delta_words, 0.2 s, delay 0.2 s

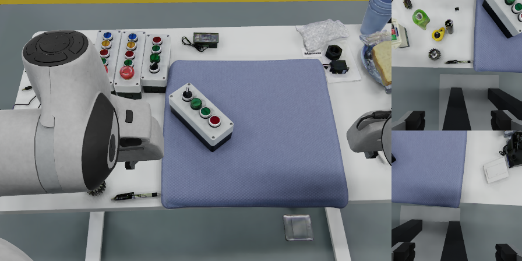R 345 582 312, 2 100 2, 100 -2 7, 78. L -151 594 291, 0 100 -1, 100 0 6, 63. Camera 901, 0 86 52, 100 0 0

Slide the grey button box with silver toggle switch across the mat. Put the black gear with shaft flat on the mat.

R left 91 down 48 away 62 tipnear 1 ccw 9 L left 54 down 116 away 46 cw 1 open 1
